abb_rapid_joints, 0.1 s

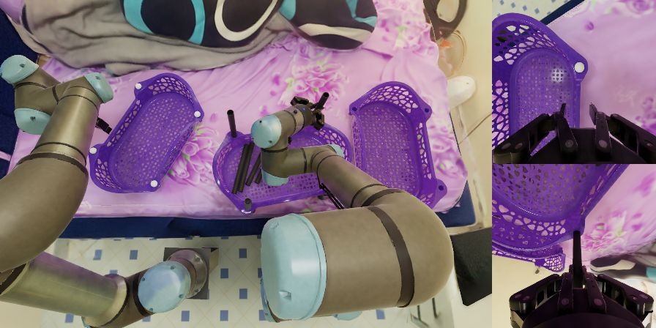R joints 97 -72 128 -186 -133 40, 552 -204 194, 56 -60 -57, 74 68 0, 19. L joints 113 -65 96 -115 -95 49, 494 565 119, -6 -11 -99, 42 90 -13, 50. Camera 149 14 933, 26 2 -96, 3 -100 -1
T_ROB_R: MoveAbsJ [97.2,-71.5,128.1,-186.4,-132.6,40.1], vmax, fine, tool0;
T_ROB_R: g_MoveTo 19.3;
T_ROB_L: MoveAbsJ [113.1,-65.3,95.7,-115.0,-95.1,49.4], vmax, fine, tool0;
T_ROB_L: g_MoveTo 50.4;

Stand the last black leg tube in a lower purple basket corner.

T_ROB_R: MoveAbsJ [97.2,-71.5,128.2,-186.5,-132.6,40.1], vmax, fine, tool0;
T_ROB_R: g_MoveTo 5.0;
T_ROB_L: g_MoveTo 49.9;
